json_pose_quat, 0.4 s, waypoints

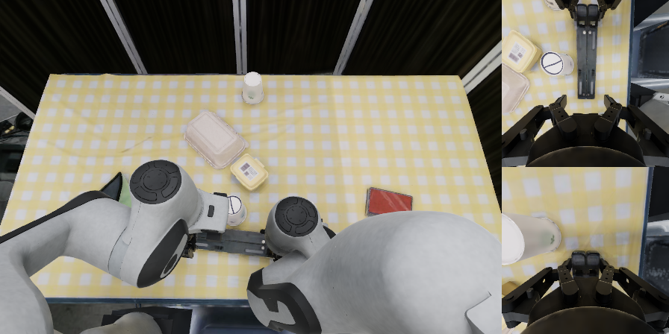R 250 -84 23, 0 1 -100, -100 5 0, 57. L 264 118 115, 0 0 -100, -100 4 0, 78. Camera 128 -24 841, 38 3 -92, 7 -100 -1
{"right": {"position": [0.250, -0.084, 0.023], "rotation": [0.001, -0.689, 0.725, 0.003], "gripper": 0.057}, "left": {"position": [0.264, 0.118, 0.115], "rotation": [0.001, -0.692, 0.722, 0.001], "gripper": 0.078}}

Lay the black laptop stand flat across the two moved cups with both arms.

{"right": {"rotation": [0.002, -0.689, 0.725, 0.003], "gripper": 0.017}, "left": {"position": [0.260, 0.118, 0.020], "rotation": [0.000, -0.689, 0.724, 0.001]}}
